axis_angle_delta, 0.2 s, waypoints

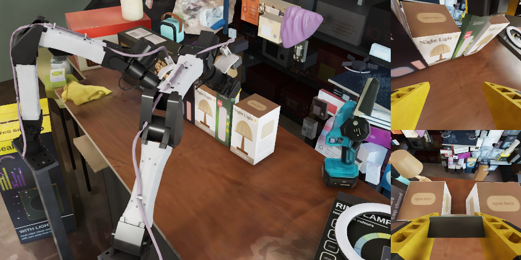R 547 -50 222, 71 5 -70, 6 -100 -1, 60. L 417 60 179, 59 -46 -67, -39 -88 27, 91. Camera -256 -856 884, 52 62 -59, 77 -64 0

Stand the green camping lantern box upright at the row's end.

right position: -0.1 -0.2 -0.2; rotation: -0.63 0.77 -0.13 1.6; gripper: 1.8
left position: 0.0 0.0 0.0; rotation: 0.90 -0.43 -0.08 0.1; gripper: 9.1
